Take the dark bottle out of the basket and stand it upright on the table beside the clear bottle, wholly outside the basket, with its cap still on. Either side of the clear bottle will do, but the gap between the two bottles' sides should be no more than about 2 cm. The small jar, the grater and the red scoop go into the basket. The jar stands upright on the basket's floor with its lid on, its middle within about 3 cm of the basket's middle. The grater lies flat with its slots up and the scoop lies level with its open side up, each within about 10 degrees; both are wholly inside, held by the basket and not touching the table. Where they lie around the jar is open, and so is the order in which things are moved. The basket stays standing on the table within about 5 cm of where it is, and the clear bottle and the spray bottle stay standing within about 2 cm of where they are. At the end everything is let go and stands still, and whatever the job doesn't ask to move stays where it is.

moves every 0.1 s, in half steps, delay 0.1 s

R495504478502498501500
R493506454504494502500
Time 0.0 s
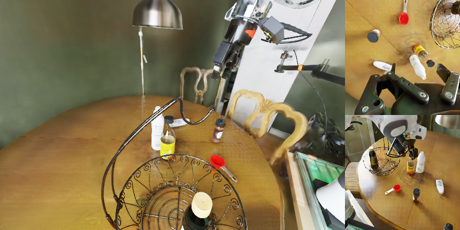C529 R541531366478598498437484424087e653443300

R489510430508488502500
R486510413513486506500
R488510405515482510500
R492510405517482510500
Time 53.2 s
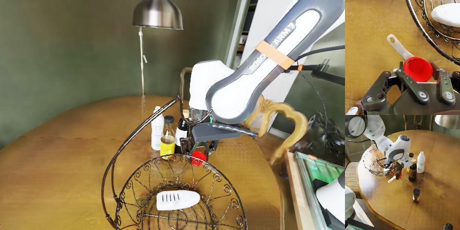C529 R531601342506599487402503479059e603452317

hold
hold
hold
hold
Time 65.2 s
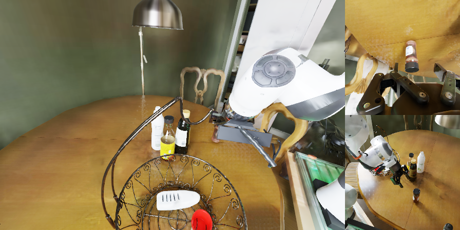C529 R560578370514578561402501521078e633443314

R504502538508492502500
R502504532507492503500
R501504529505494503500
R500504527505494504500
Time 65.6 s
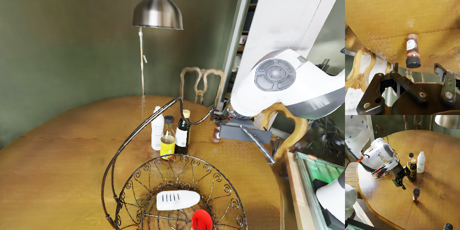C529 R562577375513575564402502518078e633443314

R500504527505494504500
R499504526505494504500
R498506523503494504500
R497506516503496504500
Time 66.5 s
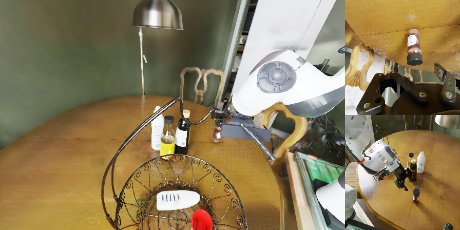C529 R563577379512574567401502515078e634443315

R495506506
R496506505
R496504503
R496502500
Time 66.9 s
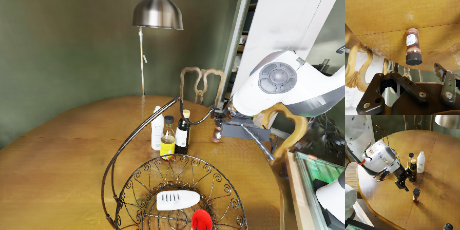C529 R563578380510574567401500515078e633443315

R496500500
R496500500
R496498500
R497498501
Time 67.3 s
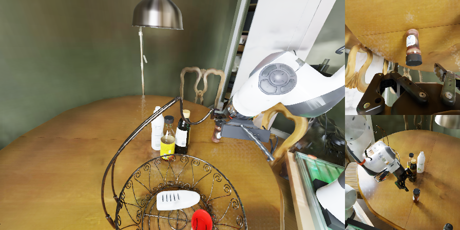C529 R563578380510574567401500514078e633443315

R496498503
R498498504
R498498504
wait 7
R502516514
R503532530
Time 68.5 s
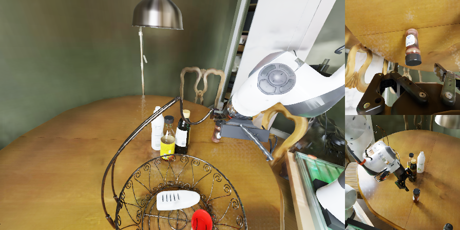C529 R563578380510573567401500514078e632443315

R505548545
R505560554
R505564554
R504562551
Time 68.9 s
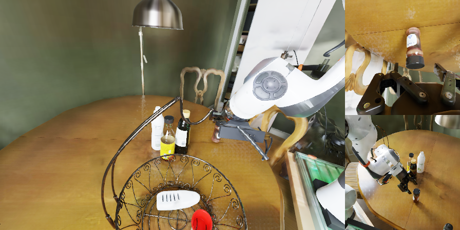C529 R564584387510573568401500514078e625444317

R501552540
R498544532
R497528521
R497518512
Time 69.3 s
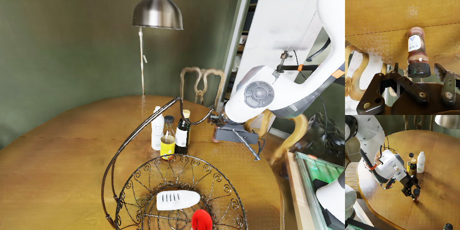C529 R565590392511573568401501514078e616447319

R497510505496500503483
R497506501496500503483
R500504500496500503486
hold
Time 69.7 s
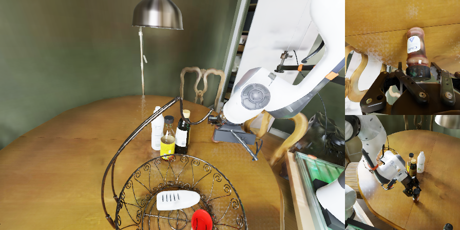C529 R564591393511573568401501514061e614448319

hold
hold
hold
hold
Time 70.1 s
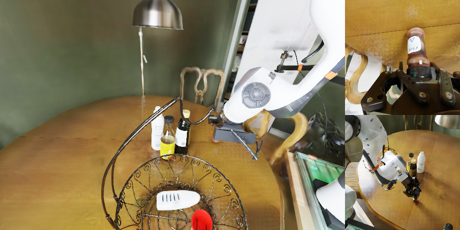C529 R565592393510573567401500514061e614448319

R497498496
R497498496
hold
R501498498500500500460
R502498501500500500460
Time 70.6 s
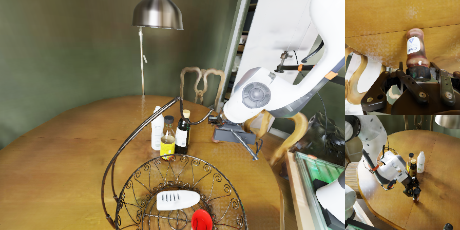C529 R564592393510574567401500514058e614448319

R502498501500500500460
R502498501500500500460
R500498500500500500460
R500498500500500500460
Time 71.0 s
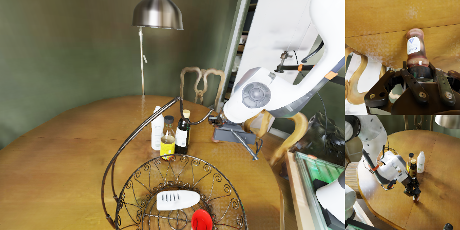C529 R564592393510574567401500514046e614448319

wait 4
R500478500
R500458500
R501438498
R505426498
R512440497
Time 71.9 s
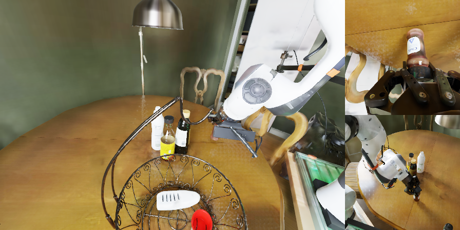C529 R562588393508574567401499514046e617447319

R519460493
R522478491
R522490491499502493490
R517494493
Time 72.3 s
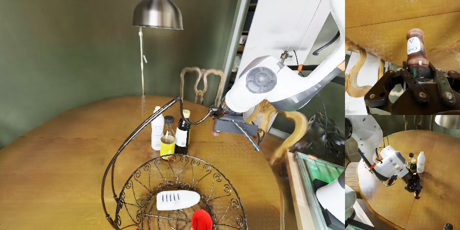C529 R563582393508574567401498514046e624445318

R506496496
hold
R496498500
R496500500
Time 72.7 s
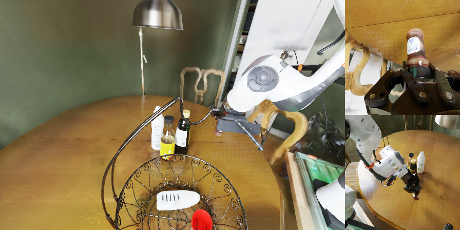C529 R565582393510574567401500514046e626444318

R496500500
hold
hold
hold
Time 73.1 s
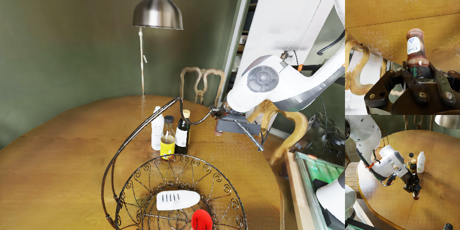C529 R564581392510574567401501514046e626444318

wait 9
R484486488499490502490
R469468472499482502490
R455454456500472500490
R447442444502466501490
R450438434502464501490
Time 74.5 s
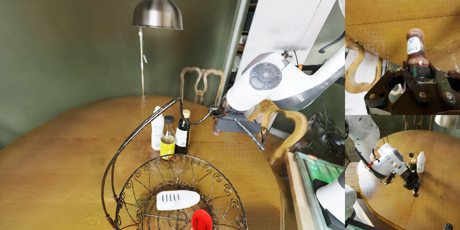C529 R559578390505574567400500507046e628444317

R457440428502462501490
R460442425501462498490
R465446425503462499490
R465450421503464499490
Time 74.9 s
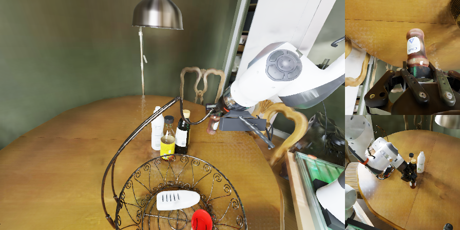C529 R550570380493573567400499490046e636442315

R466454419503464499490
R466456417504464497490
R466460417504466497490
R467464416503466499490
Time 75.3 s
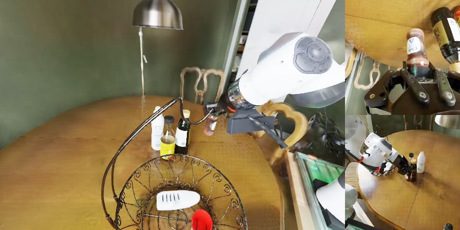C529 R542564370481573566403499474046e643442314

R466468413503468499490
R467472411503468499490
R465476410503468499490
R466480408503468499490
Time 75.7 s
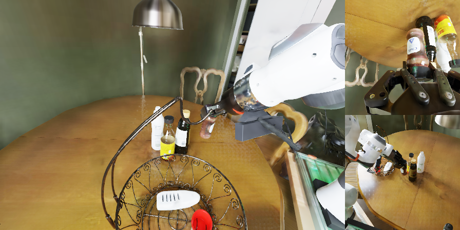C529 R534559356470571564409499458046e647442313

R466484408501468498490
R467490407501468498490
R465492406500466500490
R464496405498468499490
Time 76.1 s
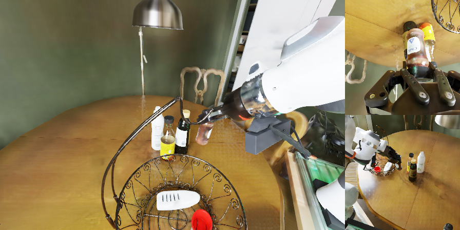C529 R529557344462570560416500446046e647442312

R461498406500468500490
R456504406500468500490
R452508406500468500490
R448516409500468500490
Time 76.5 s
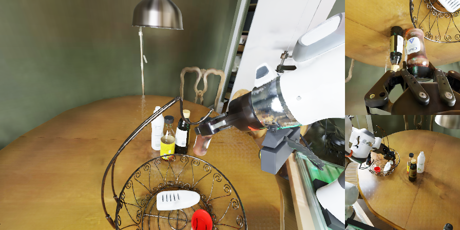C529 R525556332455570555422500437046e646442312

R446524410501468498490
R443534411498470499490
R443542411498472499490
R442550412496474498490
